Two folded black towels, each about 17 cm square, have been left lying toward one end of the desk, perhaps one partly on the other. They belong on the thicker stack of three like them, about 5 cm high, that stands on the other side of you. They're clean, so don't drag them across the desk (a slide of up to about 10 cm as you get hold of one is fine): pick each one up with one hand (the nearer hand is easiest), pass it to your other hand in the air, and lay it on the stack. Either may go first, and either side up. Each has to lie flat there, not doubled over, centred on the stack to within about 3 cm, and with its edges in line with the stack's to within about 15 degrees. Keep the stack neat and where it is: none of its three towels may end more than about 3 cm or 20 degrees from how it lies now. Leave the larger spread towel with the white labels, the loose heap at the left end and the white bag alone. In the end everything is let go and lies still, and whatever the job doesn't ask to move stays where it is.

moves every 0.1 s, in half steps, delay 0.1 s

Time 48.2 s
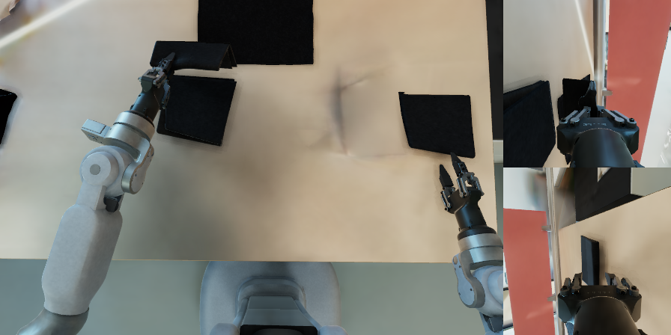C583 R612699279500543590497590457049e615632128 L453675336527534590504406534013e406650179

R499504498
R499504498
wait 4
R501508512
R502518525
R503522529
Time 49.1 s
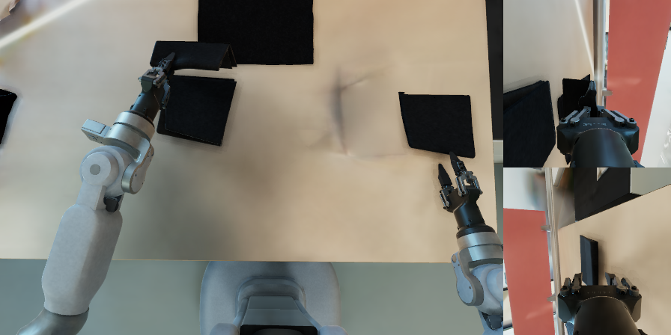C583 R612701281499543590497590457049e614633130 L453675336527534590504406534013e406650179

R503522529
R504514538
R506508549
R507504553
R507506553
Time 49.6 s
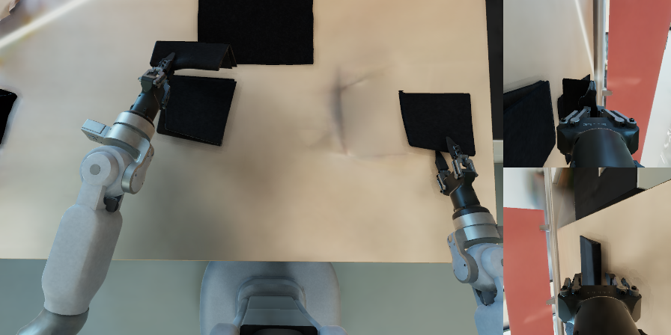C583 R612703292500542591497591458049e615639139 L453675336527534590504406534013e406650178

R506490542482498502500 L498528487487500502490
R505476528466498503500 L497556473476500504490
R505462528464500500494e536492553 L493538454478500503490
R503450537467500501494e532496570 L492514438484500501490
R503448541468500502492 L490502432488500501490
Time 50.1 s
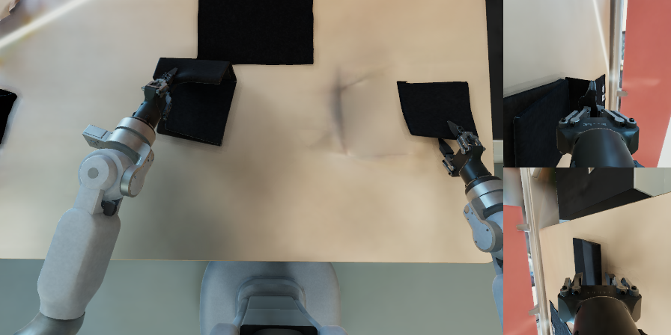C583 R613700299498566575494575434045e621639152 L451684327526548584507413548013e404649175

R505454540468498502495 L493504435493500500490
R502470528482498502500 L496500462e495494465
R507496522497500499495 L498508468497500499490e502498470
R504526509 L495512465
R502526511 L495518465
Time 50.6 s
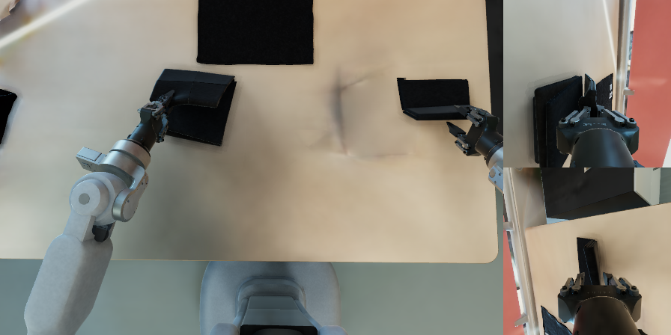C583 R614696306496576565494565424038e626638166 L450686315526551582507415552013e401646166

R502514506 L496508479498500501490
R502510506 L494508484
R502510506 L494508484
R502510506 L494512484497500499490
R502510506 L497508488
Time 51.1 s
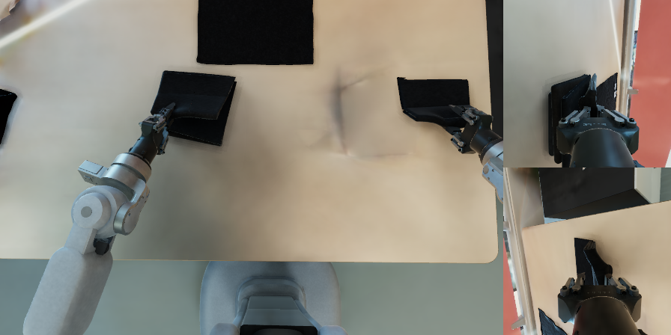C583 R614699307496576565494565424037e624640168 L450689310526552581507415553013e400645161

R502510506 L497506488
R501510504 L497508485
R501508504 L497508488
R502506503 L497506492
R501502502500500500463 L498502497498500501519
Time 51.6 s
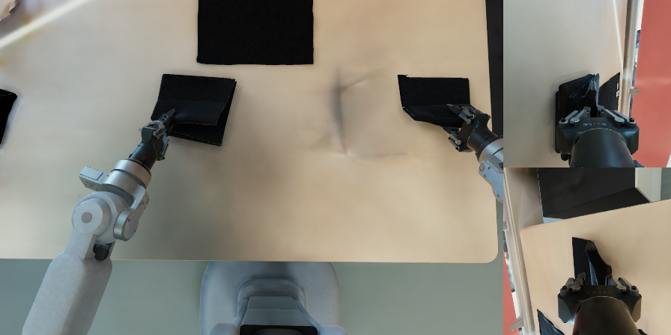C583 R614701309496576565494565424037e624641169 L450690307526553581507415553013e400644159

R503500501500502500463 L497500499498500501519
R500500500500500500475 L497498499500500500515
R500500500499500498487
R502500499499500498488
R502500499500500500488
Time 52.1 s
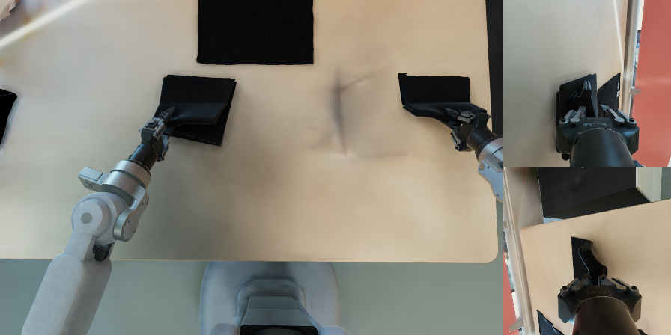C583 R614701309496576565494565424013e624641169 L449690307526553581507416553030e400644158

hold
hold
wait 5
R499480506516500499490 L492490474
R501460512529500497490 L483478446
R497474502519500499490 L489482462
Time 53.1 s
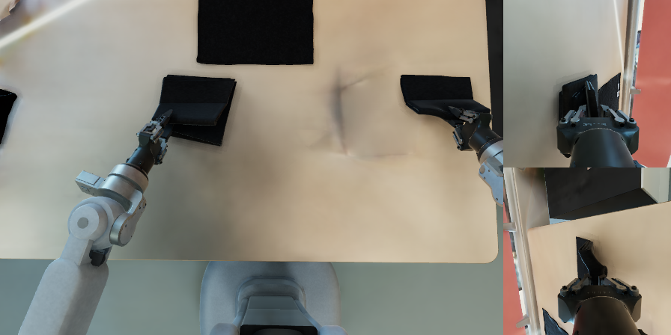C583 R615698310497571571495571429013e623641166 L448689303526553581507416554030e399642155

R496472505521500498490 L490478463
R499456513532500498490 L484474448
R495474503521500498490 L489482459
R498468504521500498490 L519472475504500499500
R500440514534500497490 L540458478509500499500
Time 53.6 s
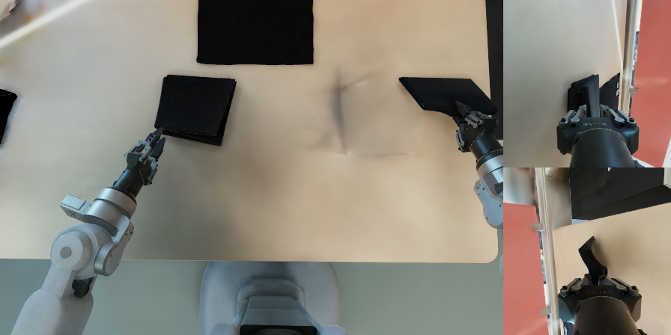C583 R615689312499552585497585448013e620642157 L446683293526552581507415553030e397636144

R499430510532500498490 L572446485512502497500
R497424509529500500490 L593442495517502496500e544534490
R491410511528500498490e477514484 L604436500518502495500e551544497
R482414509525500498490e474518486 L602436501516500494500
R466436506517498501490 L586442503515500497500
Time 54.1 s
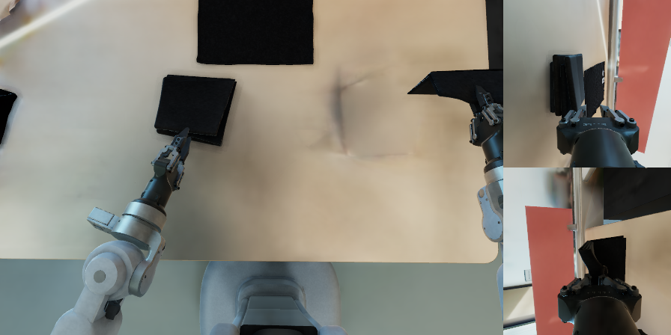C583 R614669315500528596499596472013e616644152 L467669291527541587504409541030e404641142

R455460504508496502490 L575454500512502497500
R451468502 L565460500511500498500
R465480502 L540472502508500497500
R453484502503496501490 L543472500508500497500
R438490501 L553466503509500499500
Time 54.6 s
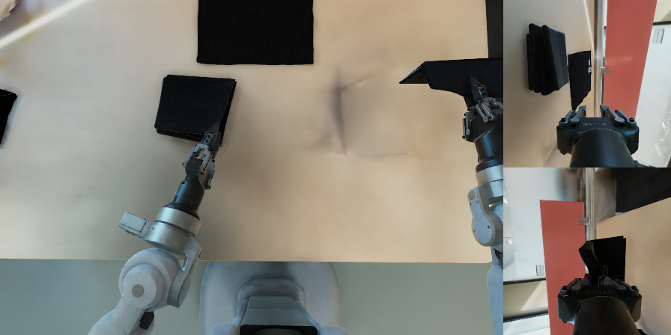C583 R604662315498524597499597476013e613646152 L481660291528533590503406533030e412647144

R422488499501494502490 L568460500509502496500
R445488501 L542472501508500497500e536520503
R451490502e479514504 L542474501508500497500e539520500
R438492501502496499490 L552468502509500499500
R420490499502494503490 L563462501511500498500
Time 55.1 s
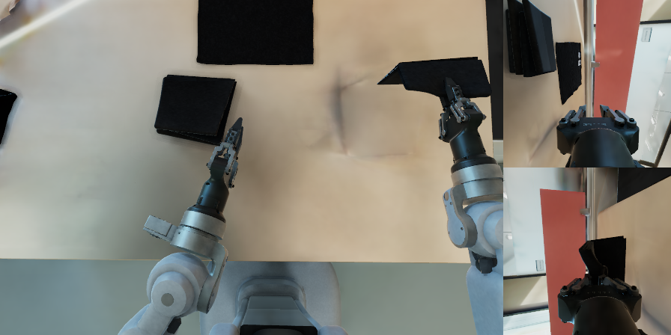C583 R588661314494524597500597476012e610649153 L495652291529525592501403526030e420652146

R452490501 L542476501506500498500
R448490501501496502490 L517494501
R438490501
R420490499501494502490
R450492500 Le490498507
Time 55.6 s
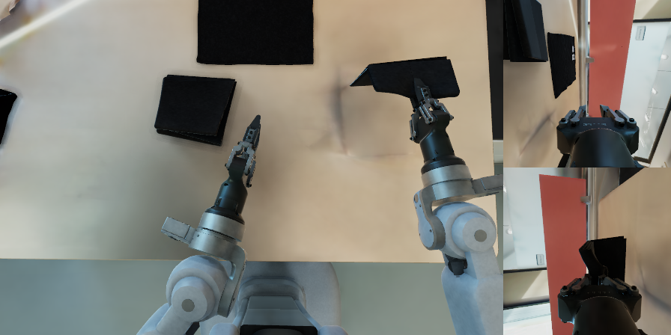C583 R573660314491524597500597476012e605652154 L500649291530522593500403523030e424655148

R453490502e473516506 Le488498508
R438490501503498501490e465520509
R418488500502494503490
R452492501
R452490501501496502490
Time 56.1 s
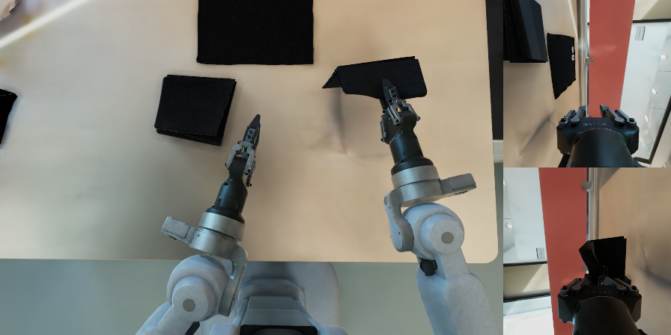C583 R559659314488523596500597477012e599655157 L500649291529522593500403523030e423655149

R440490500
R421488497501494502490
R450490500
R453492502e470514508
R438492501501498502490e463516513
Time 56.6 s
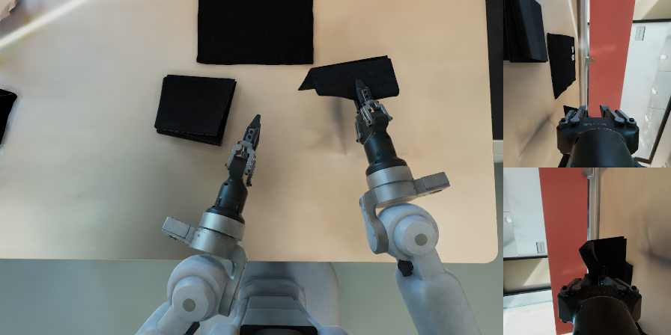C583 R547658313485523596501597477012e595658159 L500649291529522593500403523030e422655149

R420492499501494504490
R454494500
R452494501 Le491498504
R439494502500498500490 Le491498504
R425492500501494502490e486508529
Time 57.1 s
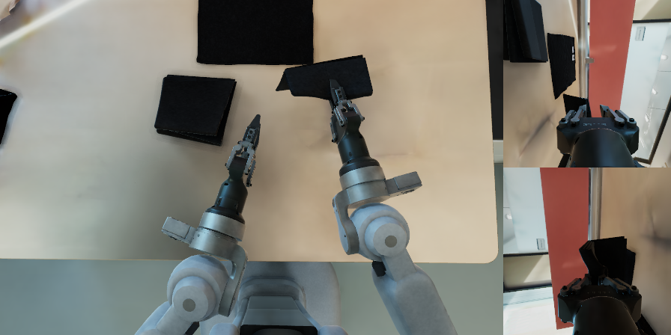C583 R533658313483523596501597477012e589660162 L500649291529522593500403523030e422654150

R454494500e504502524
R461494500
R462494501502498499490
R462494501501496502490
R472496502e508500523
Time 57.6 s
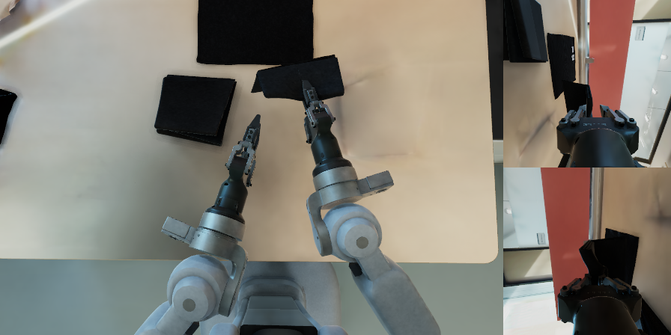C583 R521657312480522595502597478012e586662167 L500649291529522593500403523030e422654150

R477496501e515498526
R479496502
R481496501500498500490
R484496501
R484494501
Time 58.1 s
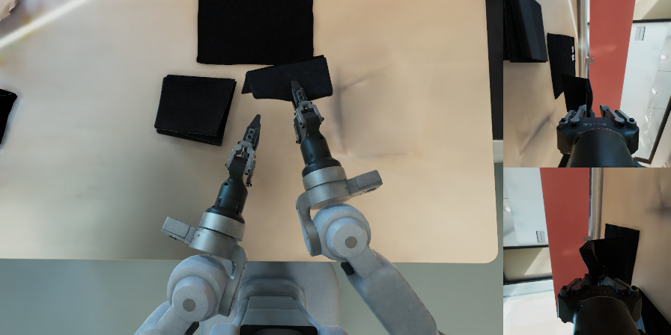C583 R516656312479522595502597477012e587662171 L500649291529522593500403523030e421654150

R482496502e508498519
R489496502e511498517
R497496502
hold
hold
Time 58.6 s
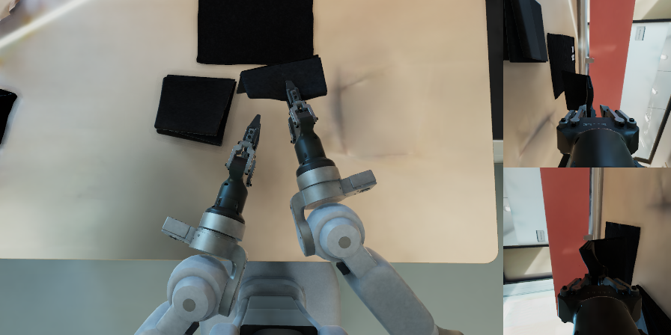C583 R514656312479522595501597477012e587662173 L500649291529522593500403523030e422655151

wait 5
L507506522
L515512543
L518514553
L517516551
L514516546
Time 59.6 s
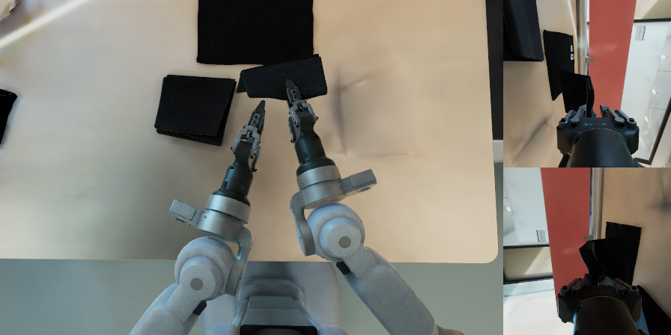C583 R514656312479522595501597478012e587662173 L503651301529522593500403523030e425658158

L512516540
L508510523e494502531
L508506519e490500531
R496500498 L508506523
R491500497 L508508526
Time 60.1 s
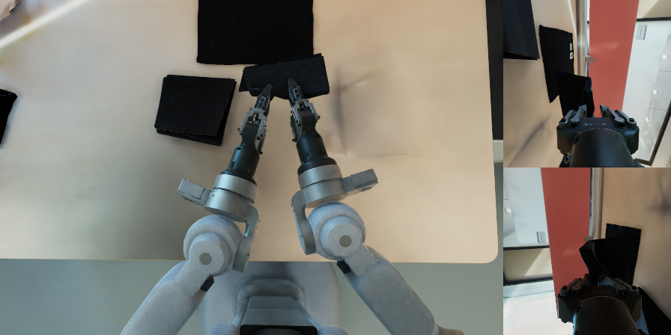C583 R515656313480522595501597478012e587662173 L505652307529522593500403523030e427660166

R487500494 L506508516
R487500494 L505508511500500500496
R487498494 L506508513e490498521
R487498494 L507510514e488498525
R486498493 L506508513
